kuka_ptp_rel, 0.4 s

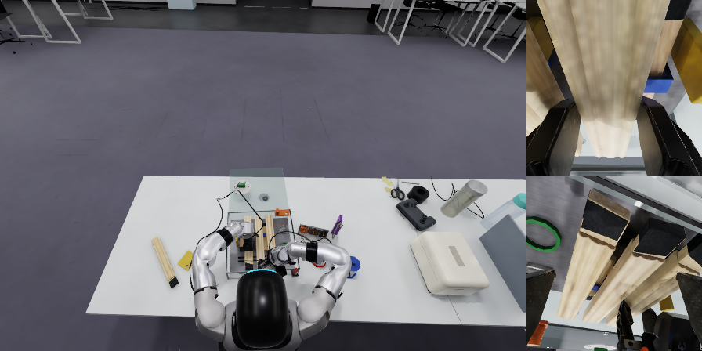R joints -78 -53 72 -27 -28 -31 71, 243 -43 107, 32 13 -94, -40 92 -1, 79. L joints -83 28 -86 32 31 -35 -56, 368 48 58, 34 0 -94, -4 100 -1, 34. Camera -108 13 1027, 65 -3 -76, -3 -100 2

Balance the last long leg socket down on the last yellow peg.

R: GRIP(80.2)
L: GRIP(49.0)
